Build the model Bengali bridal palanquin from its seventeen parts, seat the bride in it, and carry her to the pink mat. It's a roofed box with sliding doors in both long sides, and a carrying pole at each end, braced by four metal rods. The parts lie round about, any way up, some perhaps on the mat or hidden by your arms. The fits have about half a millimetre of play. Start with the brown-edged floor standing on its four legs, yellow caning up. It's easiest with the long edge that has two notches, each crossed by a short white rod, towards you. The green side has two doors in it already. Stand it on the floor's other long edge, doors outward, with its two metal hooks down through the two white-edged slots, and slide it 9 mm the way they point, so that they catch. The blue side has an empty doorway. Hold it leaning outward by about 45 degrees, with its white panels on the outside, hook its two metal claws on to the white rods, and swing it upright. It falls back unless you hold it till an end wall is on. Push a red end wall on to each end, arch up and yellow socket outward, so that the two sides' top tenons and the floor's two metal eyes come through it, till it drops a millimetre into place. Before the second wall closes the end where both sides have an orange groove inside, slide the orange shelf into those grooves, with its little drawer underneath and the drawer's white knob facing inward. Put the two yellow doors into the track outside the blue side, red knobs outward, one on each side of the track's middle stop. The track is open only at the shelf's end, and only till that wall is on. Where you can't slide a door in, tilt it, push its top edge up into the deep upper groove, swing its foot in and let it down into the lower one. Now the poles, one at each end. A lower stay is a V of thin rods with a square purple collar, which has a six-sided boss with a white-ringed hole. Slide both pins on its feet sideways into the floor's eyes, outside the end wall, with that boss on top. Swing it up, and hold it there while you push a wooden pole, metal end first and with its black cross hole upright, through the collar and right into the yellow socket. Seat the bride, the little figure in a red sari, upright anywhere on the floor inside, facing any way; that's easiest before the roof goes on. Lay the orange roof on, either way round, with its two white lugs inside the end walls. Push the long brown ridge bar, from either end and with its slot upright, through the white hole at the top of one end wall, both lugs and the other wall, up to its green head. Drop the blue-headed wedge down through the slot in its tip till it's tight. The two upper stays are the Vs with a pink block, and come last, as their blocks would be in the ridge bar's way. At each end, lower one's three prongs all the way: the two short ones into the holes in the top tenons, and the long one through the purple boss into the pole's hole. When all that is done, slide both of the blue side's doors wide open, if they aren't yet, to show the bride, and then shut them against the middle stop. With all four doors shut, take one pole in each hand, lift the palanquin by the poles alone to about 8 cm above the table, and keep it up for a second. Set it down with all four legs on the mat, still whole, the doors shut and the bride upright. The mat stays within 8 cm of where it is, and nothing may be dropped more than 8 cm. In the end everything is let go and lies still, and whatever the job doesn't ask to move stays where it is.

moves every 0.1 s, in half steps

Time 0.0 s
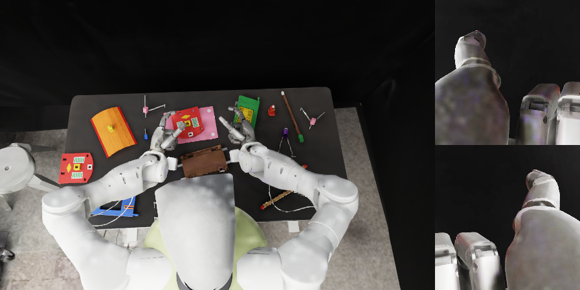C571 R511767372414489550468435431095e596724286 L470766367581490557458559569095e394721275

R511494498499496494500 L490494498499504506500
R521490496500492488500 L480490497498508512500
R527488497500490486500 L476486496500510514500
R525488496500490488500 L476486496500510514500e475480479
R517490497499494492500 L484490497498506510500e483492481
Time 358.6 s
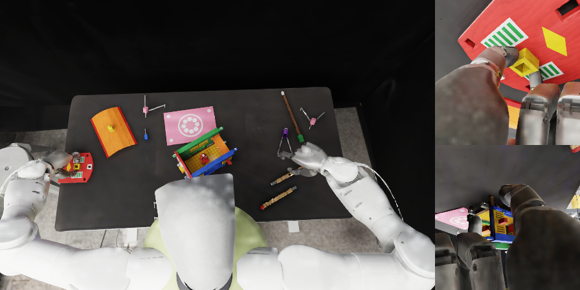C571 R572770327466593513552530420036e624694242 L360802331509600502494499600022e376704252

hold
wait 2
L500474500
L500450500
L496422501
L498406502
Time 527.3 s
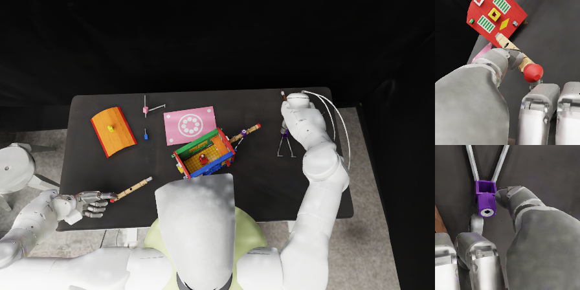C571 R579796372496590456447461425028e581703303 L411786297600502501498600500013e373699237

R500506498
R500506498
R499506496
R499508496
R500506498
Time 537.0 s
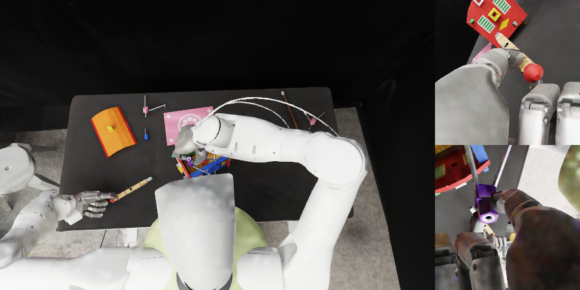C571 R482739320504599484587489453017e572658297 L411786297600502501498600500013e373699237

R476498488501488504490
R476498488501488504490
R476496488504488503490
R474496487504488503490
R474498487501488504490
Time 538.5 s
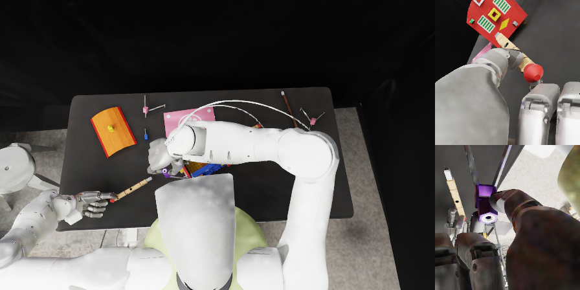C571 R463739310500599490598499483017e558661301 L411786297600502501498600500013e373699237

R476508488501490504490
R478512488502490502490
R478514488502488502490e488526512
R478514488503488505490e489532514
R480516488501490504490
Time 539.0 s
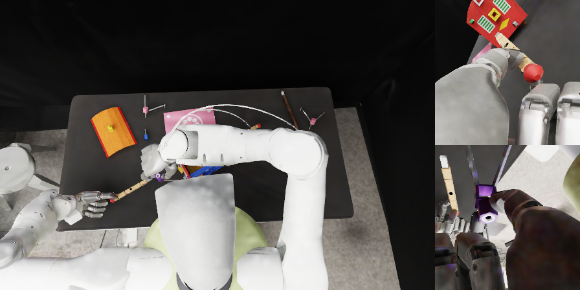C571 R456743307497600491600502494017e553666304 L411786297600502501498600500013e373699237

R478514488501490504490
R479512490502492502490
R487518494
R493524495500496500490e496530509
R494528497e500534512
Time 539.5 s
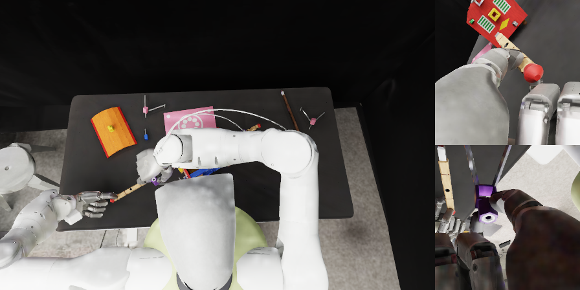C571 R453748305496600492600504499017e549671306 L411786297600502501498600500013e373699237

R494528497500498502490
R494526497502496502490
R494526497
R492526497
R494522497500498500490e499530508
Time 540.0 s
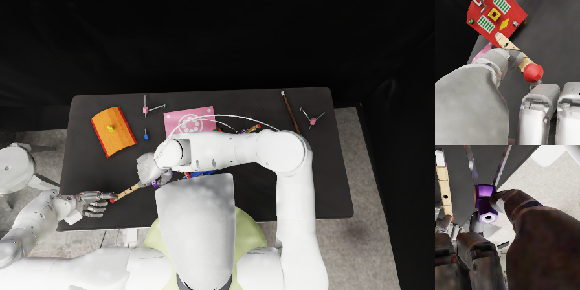C571 R451755304495600492600505502017e548676307 L411786297600502501498600500013e373699237

R498524500e503534509
R500526500
R500526500
R500528500
R500528500
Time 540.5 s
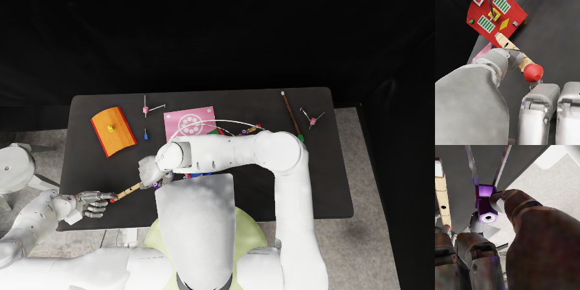C571 R451762304496600492600505502017e547683308 L411786297600502501498600500013e373699237

R498528500e503534505
R498526500e505536505
R500524500
R502522502
R504520503
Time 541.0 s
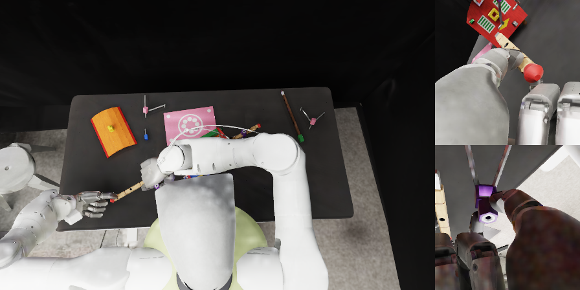C571 R452769304496600492600504502017e547689309 L411786297600502501498600500013e373699237

R504518503
R504516503e508524501
R502514502e510526502
R504514503
R504512503
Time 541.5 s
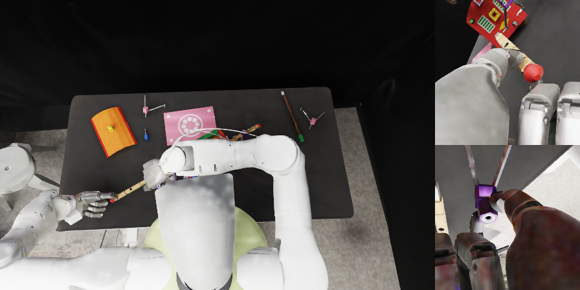C571 R452773305496600492600505502016e548693309 L411786297600502501498600500013e373699237

R502510502
R500508502
R502506500
R504506501e510518500
R504506503e510520500
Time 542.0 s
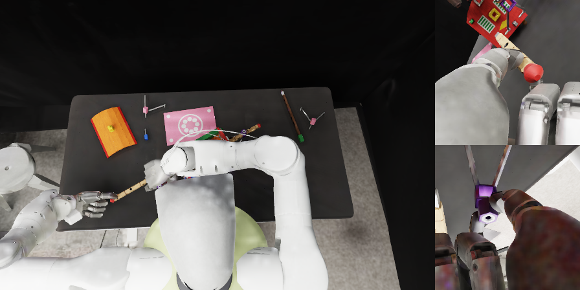C571 R453775305496600492600505502016e549696309 L411786297600502501498600500013e373699237

R504506503
R504506503
R504506503
R504506503
R504506503
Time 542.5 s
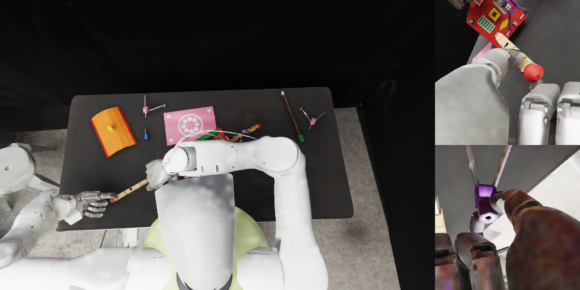C571 R454776305496600492600505502016e550697309 L411786297600502501498600500013e373699237

R504506503
R504506503
R502506502e506514499
R502506502e508516499
R504504503
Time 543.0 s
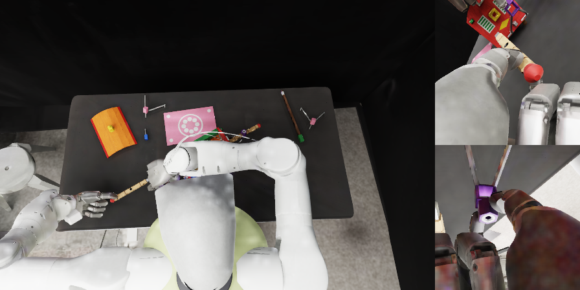C571 R455778306495600492600505502016e551699309 L411786297600502501498600500013e373699237

hold
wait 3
R502498502
R503498505
R505498505502498500490
R505498505
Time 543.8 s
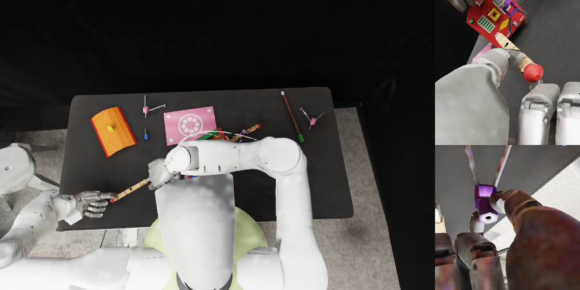C571 R456778307496600493600505503016e552699309 L411786297600502501498600500013e373699237

R505498505
R505498505502500500490
R505498505
R505498505
R505500505
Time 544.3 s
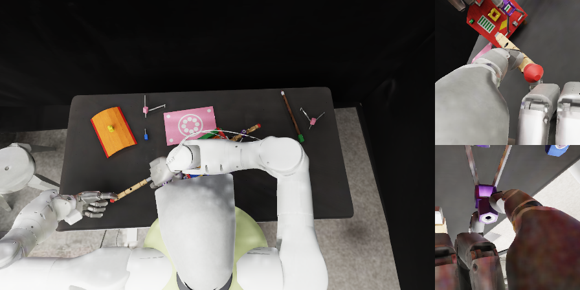C571 R457777308495600494600505503016e553699309 L411786297600502501498600500013e373699237

R505500505
R504500503
hold
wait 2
R497498504
R497498506500498500490
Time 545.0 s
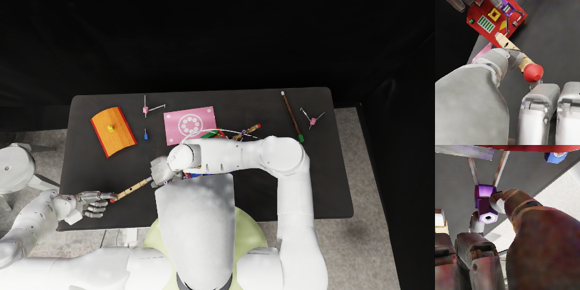C571 R458777309496600494600505503016e553698309 L411786297600502501498600500013e373699237

R497500504
R498500502
hold
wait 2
R498500502
R497500506
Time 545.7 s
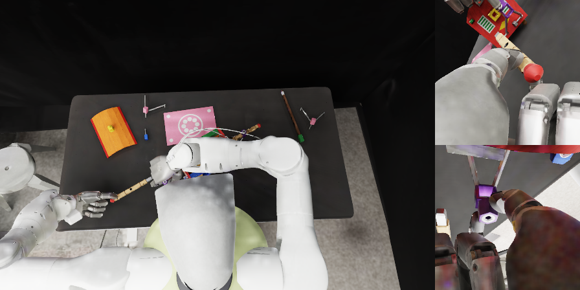C571 R457777310496600494600505504016e552698309 L411786297600502501498600500013e373699237

R497500506
hold
hold
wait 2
R498500502
R497500504
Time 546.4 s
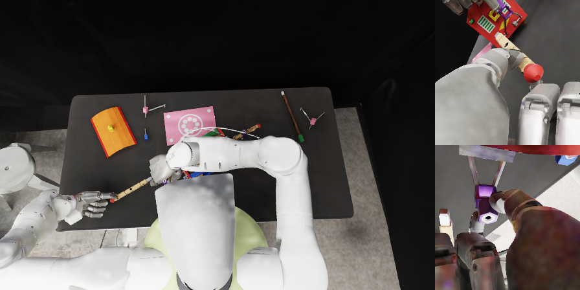C571 R457777311496600494600505504016e552699309 L411786297600502501498600500013e373699237

R497500506
R497500506
R497500504
hold
hold
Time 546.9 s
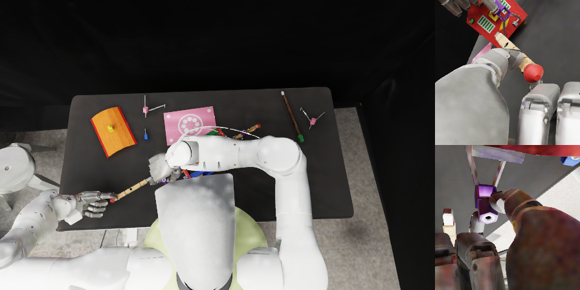C571 R456777311496600494600505504016e551699309 L411786297600502501498600500013e373699237

hold
R500500500502498502490
hold
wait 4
R500500502
R499498504500504500490
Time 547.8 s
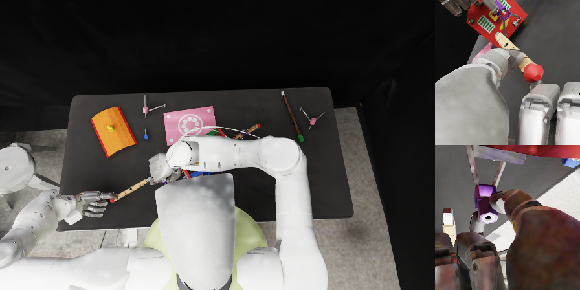C571 R456777311495600494600506504016e551699309 L411786297600502501498600500013e373699237

R499498504
hold
hold
hold
R499500504
R497502506498500498490
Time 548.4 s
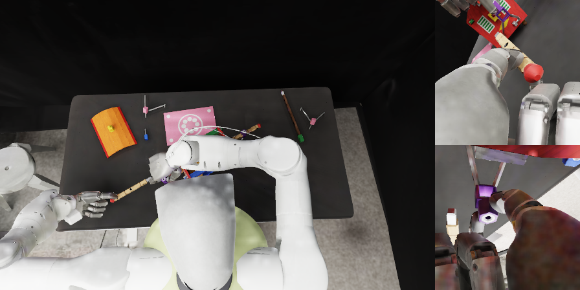C571 R456777312495600494600506503016e551699309 L411786297600502501498600500013e373699237

R497502504
hold
hold
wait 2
R500500502
R497500506
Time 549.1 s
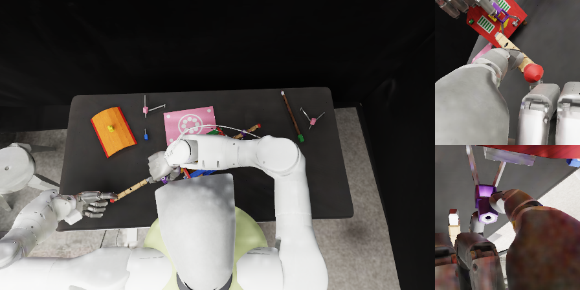C571 R455777313495600494600505503016e550699309 L411786297600502501498600500013e373699237

R497500506
R497500504
hold
hold
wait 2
R499500504
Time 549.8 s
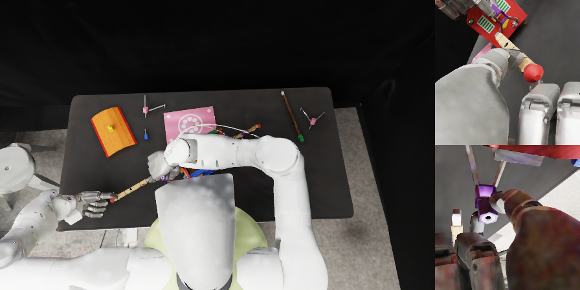C571 R455777314496600494600505503016e550699309 L411786297600502501498600500013e373699237

R497500506
hold
hold
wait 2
R500500500502500502490 L507496495
R502498500 L512492490
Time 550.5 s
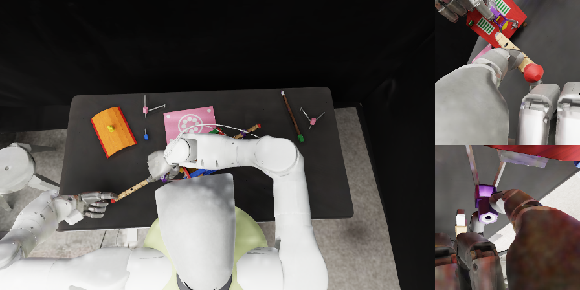C571 R455777314495600494600505503016e550699309 L413785296600501501499600500013e373698237

R502498502499502504490 L510494490498500502490
L505496493
R502498500 L507496495
L509494495
R502498500501500504490 L507494495498500502490
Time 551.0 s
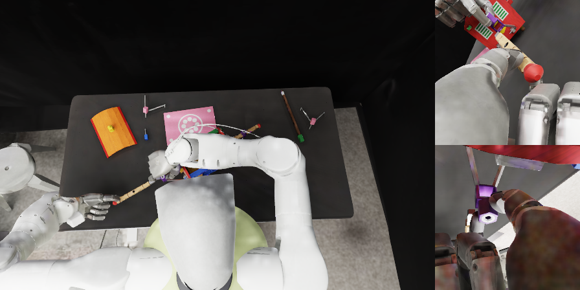C571 R455777314493600494600507502016e551699309 L415784294600502501498600498013e372696235

L505496495
L507496497
L505498497
L504498499
L504498499
